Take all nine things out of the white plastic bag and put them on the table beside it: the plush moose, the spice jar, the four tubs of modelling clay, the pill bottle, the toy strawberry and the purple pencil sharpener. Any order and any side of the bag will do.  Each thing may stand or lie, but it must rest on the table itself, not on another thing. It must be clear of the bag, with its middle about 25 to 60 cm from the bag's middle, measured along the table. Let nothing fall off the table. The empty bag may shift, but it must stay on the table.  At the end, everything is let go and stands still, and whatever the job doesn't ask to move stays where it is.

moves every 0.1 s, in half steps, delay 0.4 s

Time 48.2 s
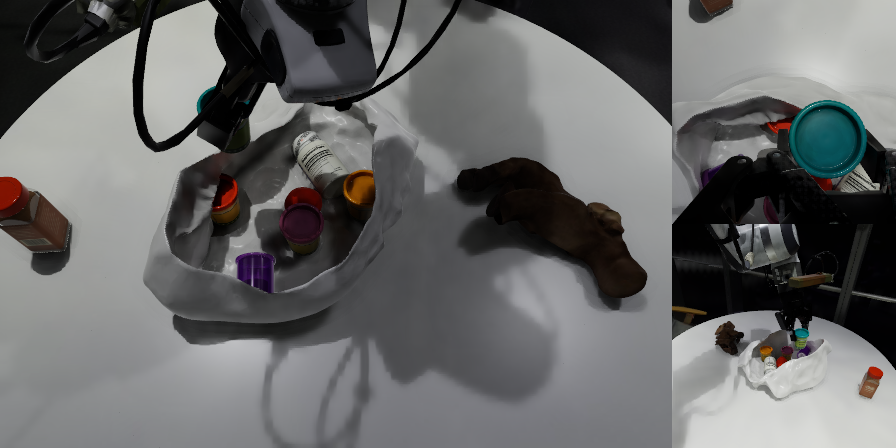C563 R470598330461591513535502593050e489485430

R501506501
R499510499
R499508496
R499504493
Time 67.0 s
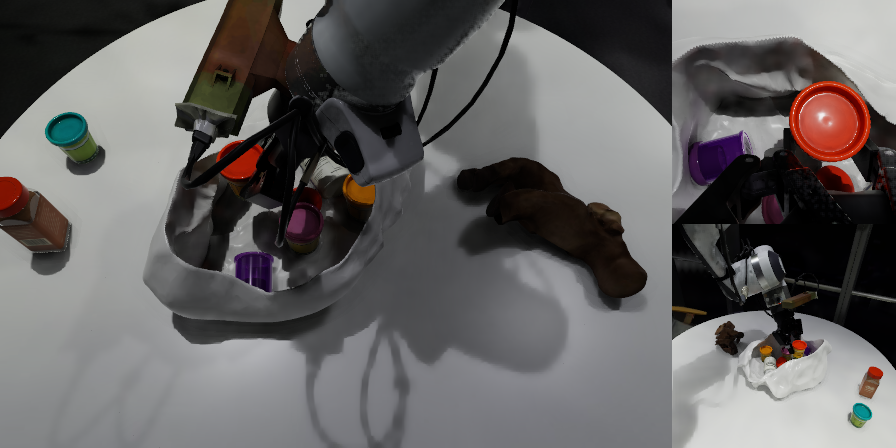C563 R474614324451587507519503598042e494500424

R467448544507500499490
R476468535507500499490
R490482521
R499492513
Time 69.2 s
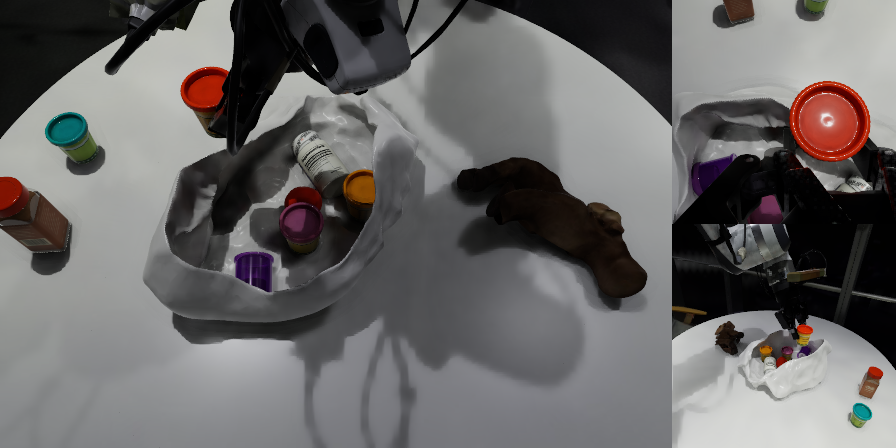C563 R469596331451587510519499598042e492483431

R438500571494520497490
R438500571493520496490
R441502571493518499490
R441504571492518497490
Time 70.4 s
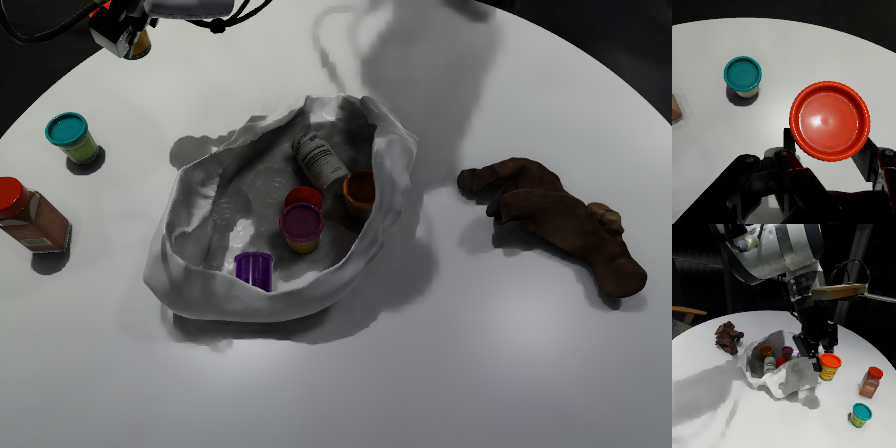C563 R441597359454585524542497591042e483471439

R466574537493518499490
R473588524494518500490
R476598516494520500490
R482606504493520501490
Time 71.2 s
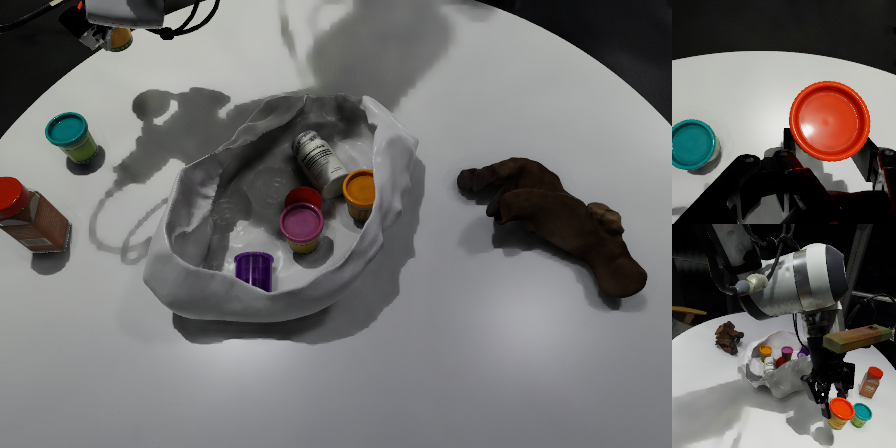C563 R429612375459586532557497582042e477473438

R493556473493508501490
R493552476493508501490
R493548476493506501490
R494544477493504501490
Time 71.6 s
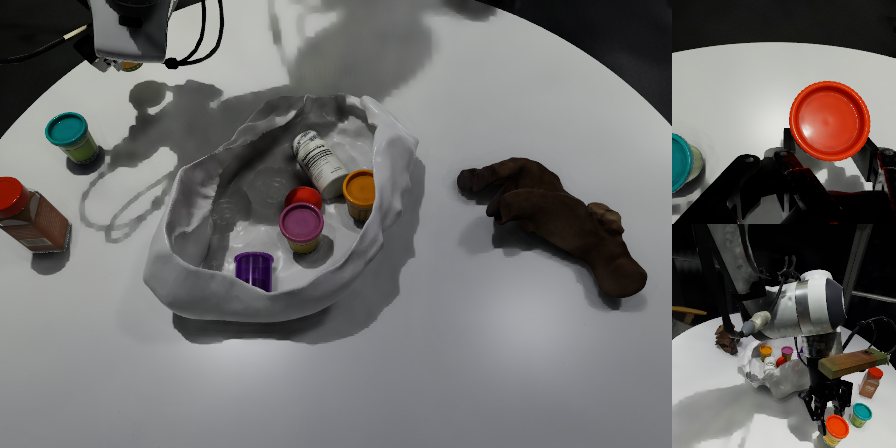C563 R428623377461586534562497578042e475479434

R493542479493504501490
R493540479493504501490
R493540479494502500490
R493538479494502500490
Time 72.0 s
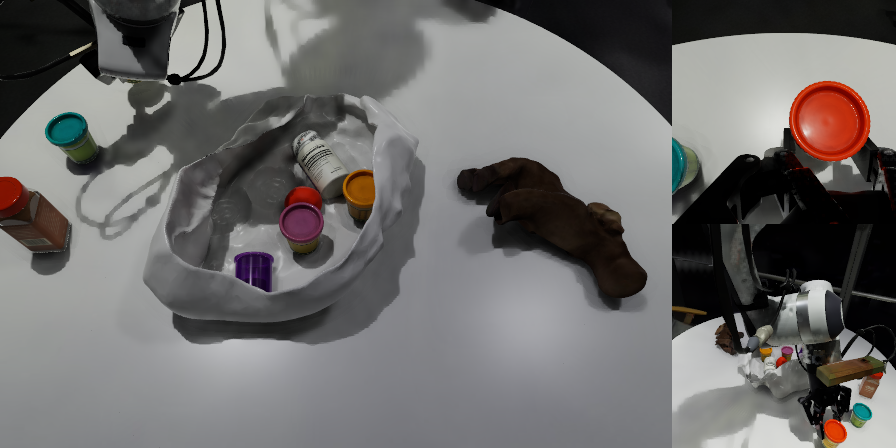C563 R428628377462586535564497577042e475483432

R494532480494502500490
R496528479494502500490
R497522480494502500490
R497520480494502500490
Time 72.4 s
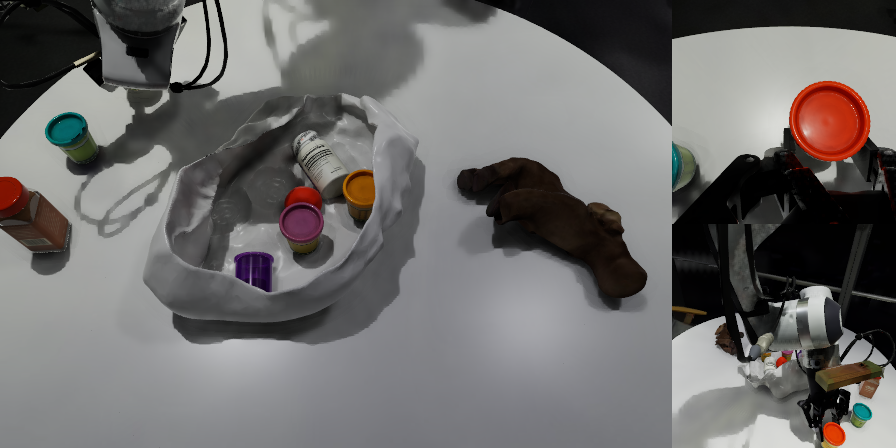C563 R428631377462586535565498576042e475485430

R496520482494502500490
R497520483494502500490
R497518486
R499514490
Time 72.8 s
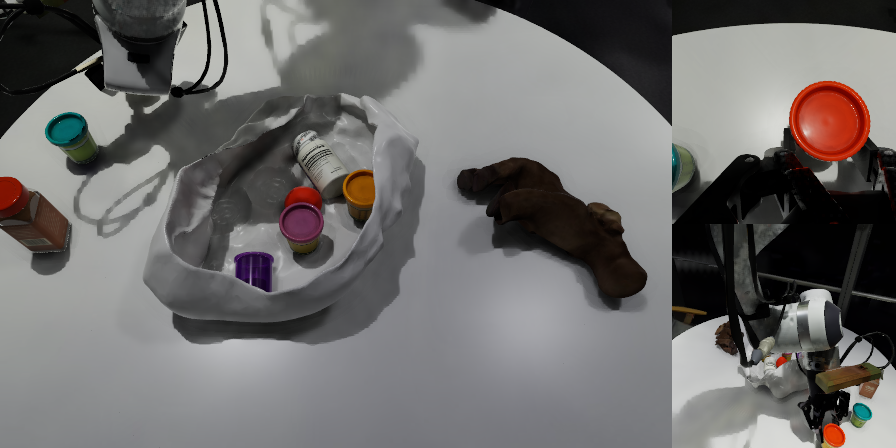C563 R427632377462586535565498576042e475487430

R501508493
R501502496
hold
hold
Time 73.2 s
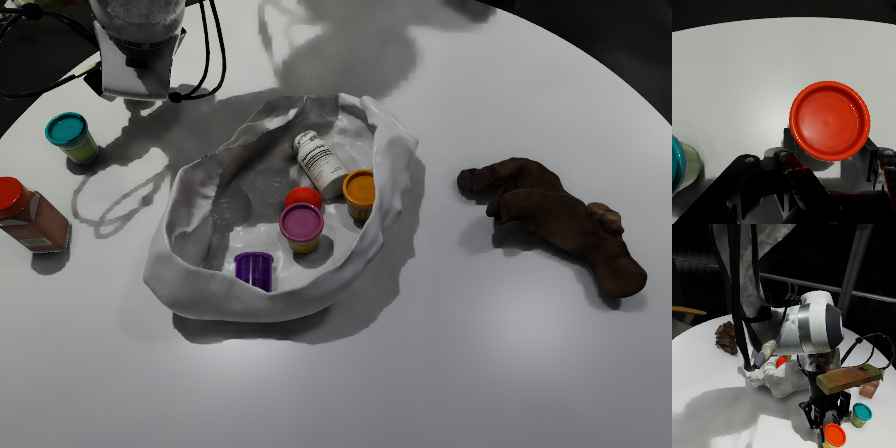C563 R427634375462586534565499576042e474488429

hold
hold
R501500501500500500529
R501500501500500500529
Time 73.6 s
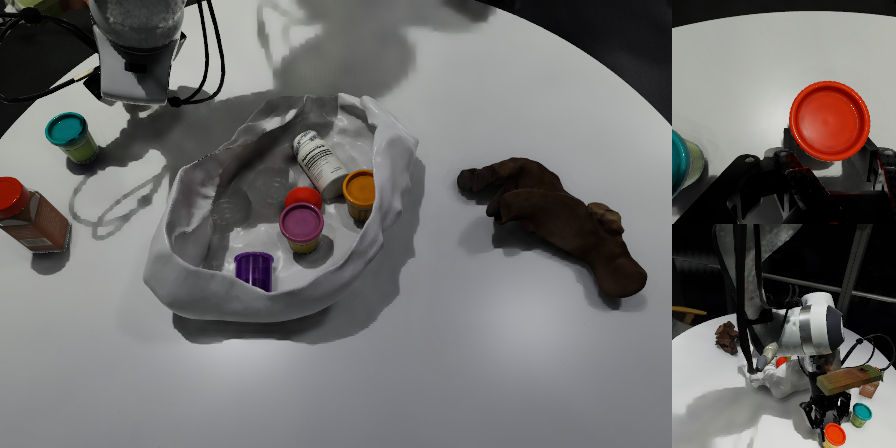C563 R427634374462587533566500576042e474489429

R501500501500500500529
R500500503501500501522
R497498503501500501514
R497498503501500501505
R497498503
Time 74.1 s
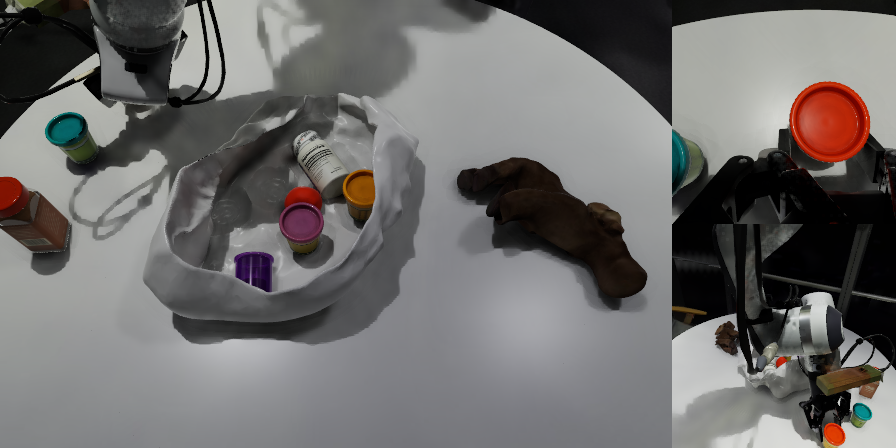C563 R427634374463587533566499575053e474489429

R497498503
R497498503
R497498503
R497498503
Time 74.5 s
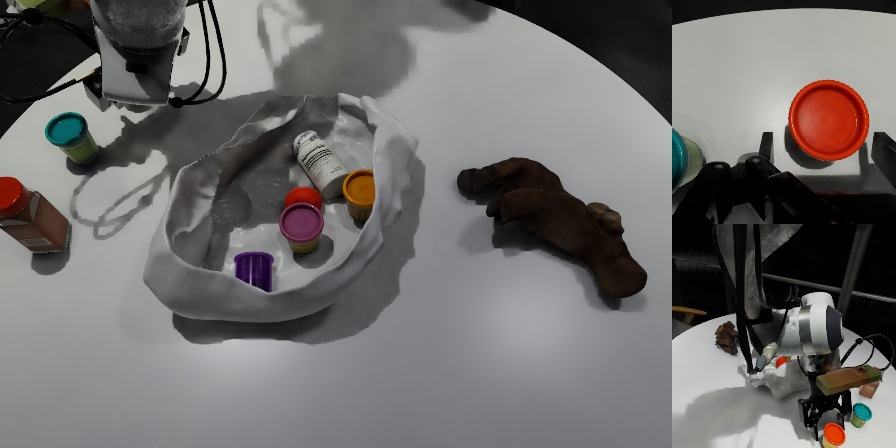C563 R427635374463587533566499575071e474489429

R497498503
hold
R513472496
R525446492
R535404484494506497500
R542368480487512493500
R554350475480518489500
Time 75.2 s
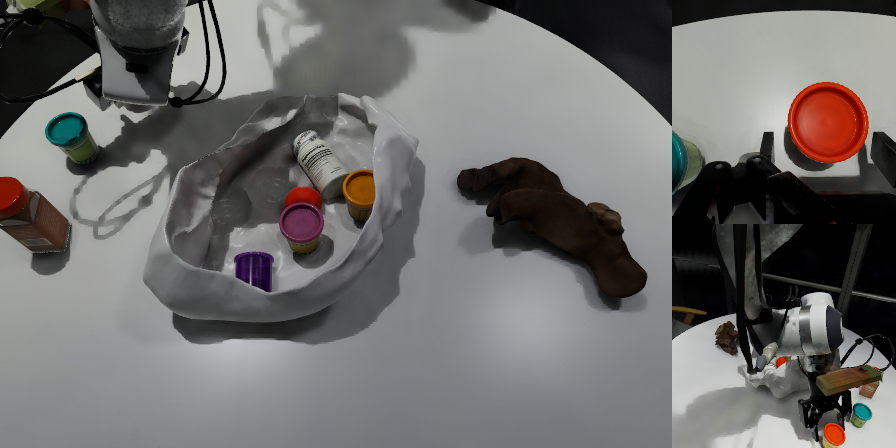C563 R427634374463587533566499575070e474489429

R562346477477524483500
R583366467476526479500
R596388458475526477500
R602426452479524479500
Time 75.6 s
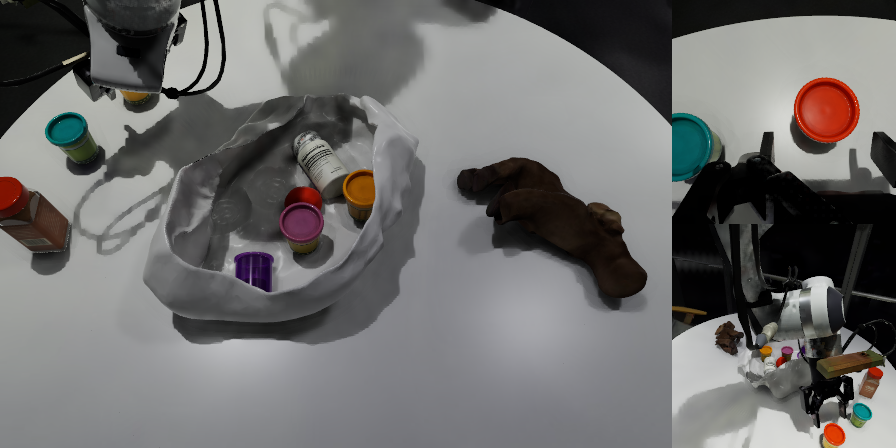C563 R429624370463587531567502574070e475483432

R598456451480522480500
R592478451483522483500
R585490443483520483500
R583496434482520484500
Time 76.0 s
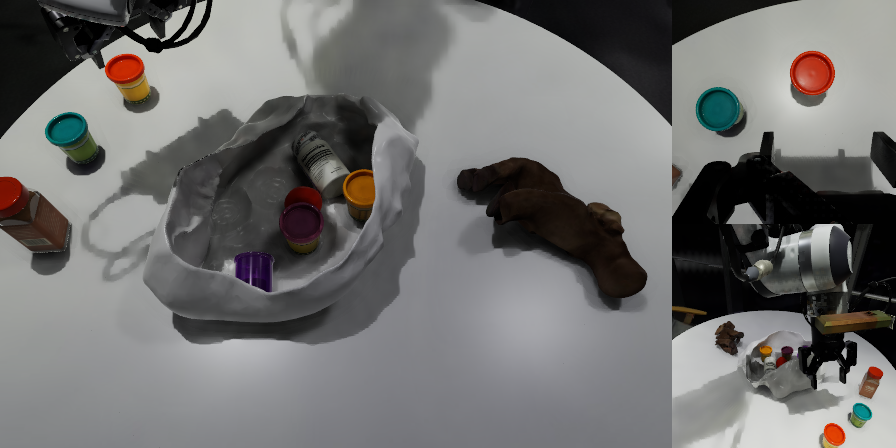C563 R438604361472593523576506565070e476472439

R582500426482520484500
R583504419479518484500
R585508415479518484500
R585510415480518486500
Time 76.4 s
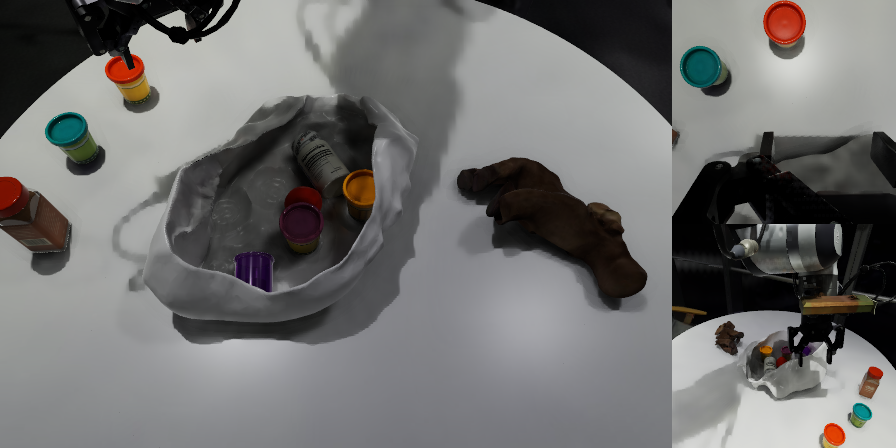C563 R451600354481596518582506557070e477469441

R585510415480518486500
R585508415480518486500
R583508414479518484500
R583510414479520484500
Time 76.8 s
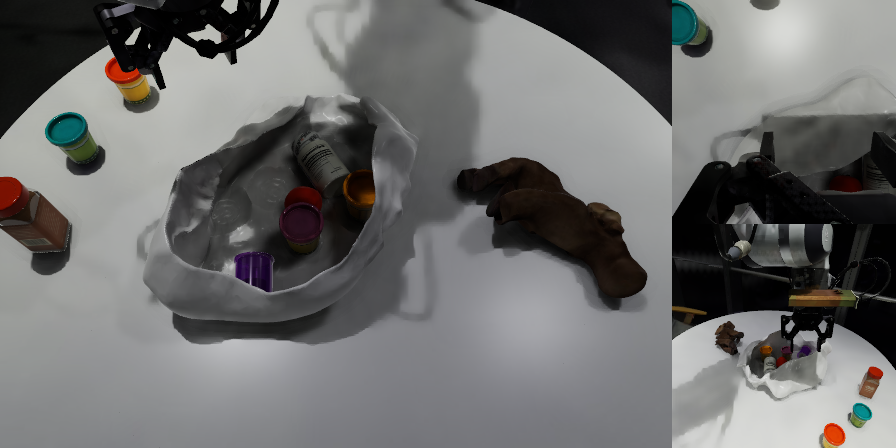C563 R461599345488599511587506549070e478471439

R581514414479520484500
R576516418480518486500
R561516434484512490500
R547528448486510492500
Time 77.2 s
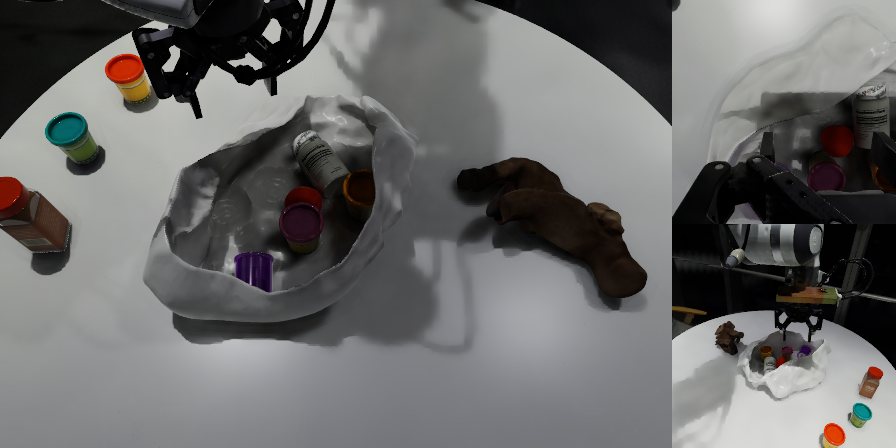C563 R472599335493600503591505541070e480475436

R535534456487510490500
R530538462487510490500
R525536466489508492500
R524530470490508493500
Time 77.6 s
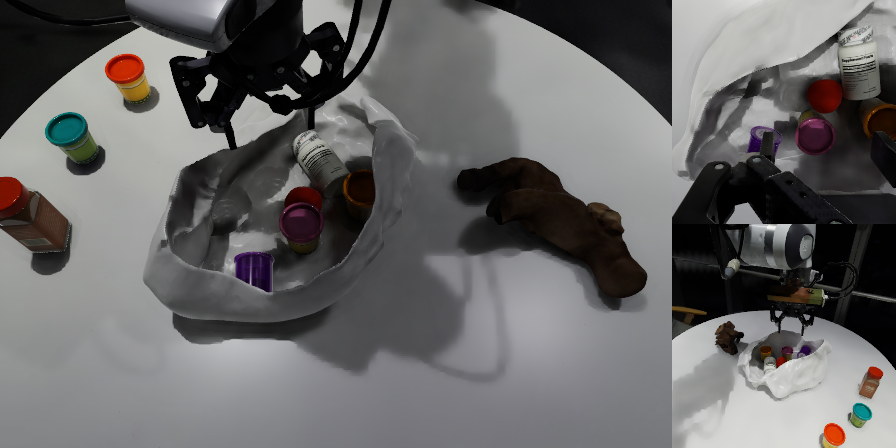C563 R481601326498600496594503533070e482479433

R524524473490506493500
R524520473490506493500
R523518475492506494500
R521518476493506493500
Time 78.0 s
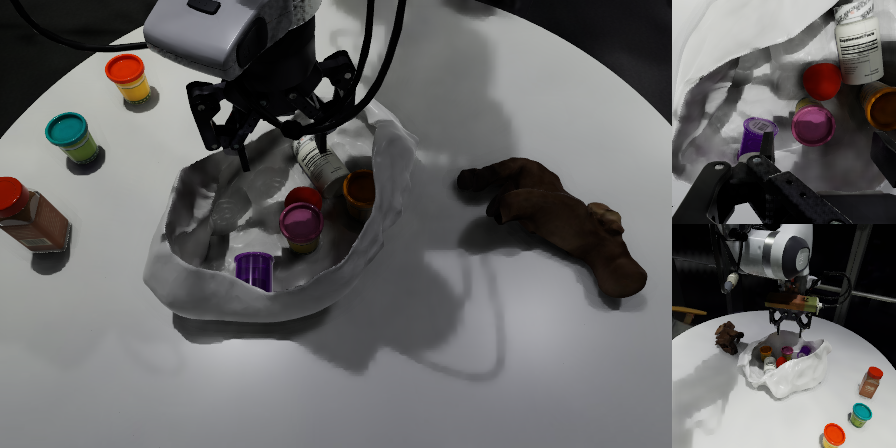C563 R484606323500600492596502529070e483482431

R521516476493504493500
R518512479494502494500
R517508480493502496500
R516504482493502496500
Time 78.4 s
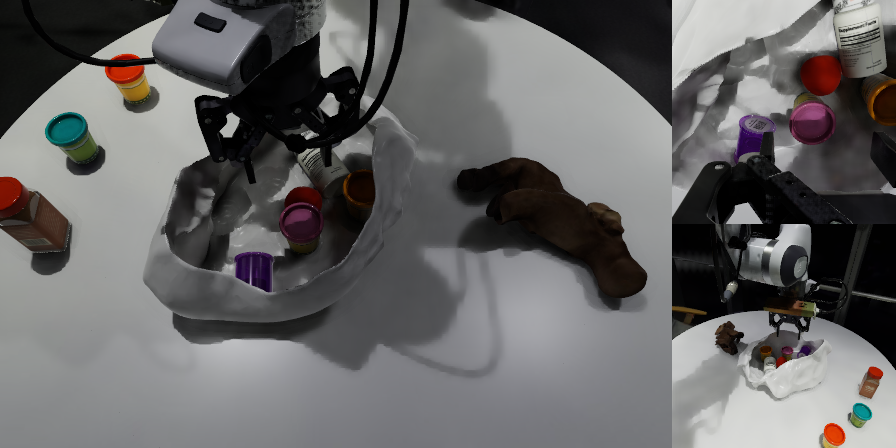C563 R485609321501599490596502527070e483484430

R516502484494502497500
R516502487496502496500
R516502487496502496500
R511502489
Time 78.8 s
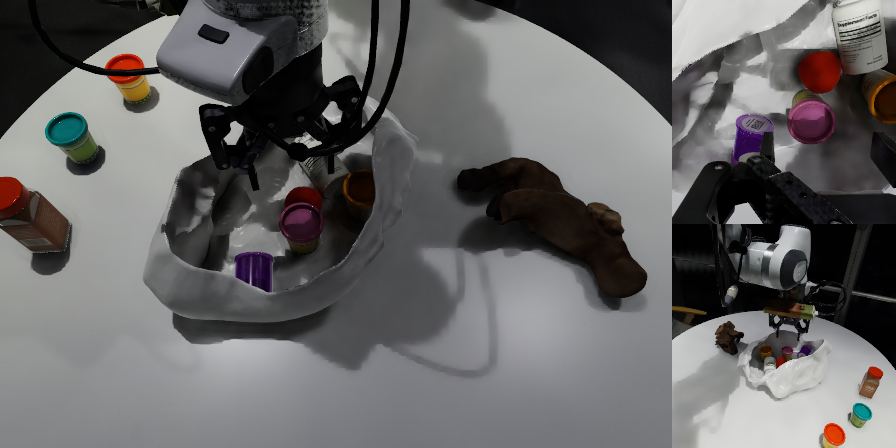C563 R486611320502599489597501526070e483486429

R506502492
R500502494
R497500497
R494500500
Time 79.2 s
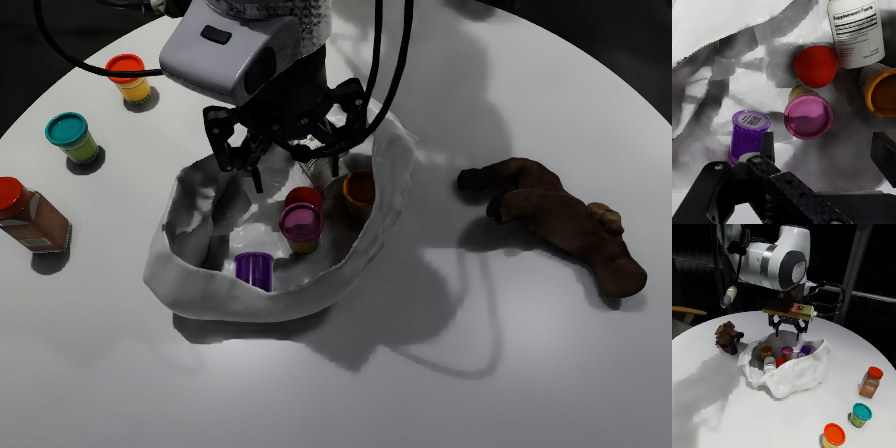C563 R487611319503599488597500525070e483486429

R496500501
hold
hold
hold
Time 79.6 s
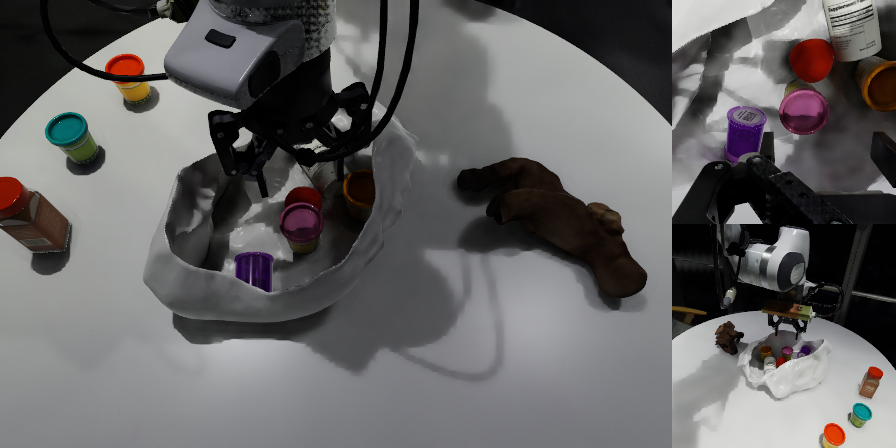C563 R488611318504599487597499524070e483487429

hold
R501518496500504500500
R499538490500508500500
R500560483500514500500
